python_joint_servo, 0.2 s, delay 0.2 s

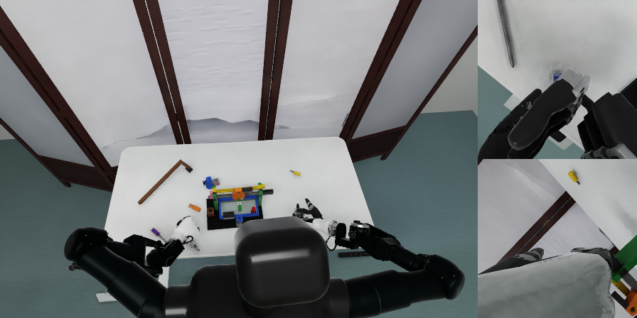R joints 26 -68 32 115 115 -16 -3, 386 -224 157, 99 4 -16, -14 70 -70, 36, tips -18 136 187, -13 184 188, -25 143 149, -46 148 144, -68 151 138. L joints -88 54 49 -126 126 0 43, 307 245 52, 3 13 -99, 68 -73 -7, 37, tips 44 114 189, 44 188 193, 49 130 148, 69 134 140, 89 138 129. Camera -104 41 1182, 57 -2 -82, -4 -100 -1
right.servo_j([0.458, -1.194, 0.565, 1.999, 2.010, -0.281, -0.047])
right.gripper.move(0.036)
right.move_thumb(-0.018, 0.136, 0.187)
right.move_index(-0.013, 0.184, 0.188)
right.move_middle(-0.025, 0.143, 0.149)
right.move_ring(-0.046, 0.148, 0.144)
right.move_little(-0.068, 0.151, 0.138)
left.servo_j([-1.535, 0.944, 0.850, -2.201, 2.196, -0.007, 0.753])
left.gripper.move(0.037)
left.move_thumb(0.044, 0.114, 0.189)
left.move_index(0.044, 0.188, 0.193)
left.move_middle(0.049, 0.130, 0.148)
left.move_ring(0.069, 0.134, 0.140)
left.move_little(0.089, 0.138, 0.129)

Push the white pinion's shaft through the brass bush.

right.gripper.move(0.040)
right.move_thumb(-0.018, 0.137, 0.187)
right.move_index(-0.013, 0.183, 0.189)
left.servo_j([-1.496, 0.960, 0.805, -2.195, 2.208, -0.027, 0.737])
left.gripper.move(0.043)
left.move_thumb(0.044, 0.115, 0.189)
left.move_index(0.044, 0.187, 0.194)
